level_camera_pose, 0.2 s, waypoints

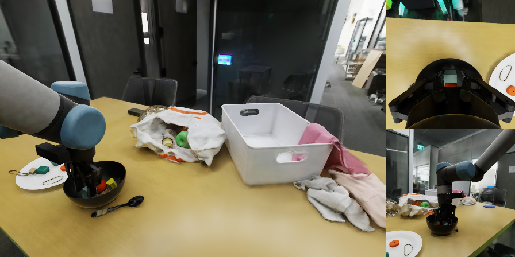R -315 403 418, -7 99 -13, -89 0 45, 46. Camera 454, 0 44 90, 100 0 0
R421601355493599487411500545046

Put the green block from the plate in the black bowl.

R421599355493599487411500545046
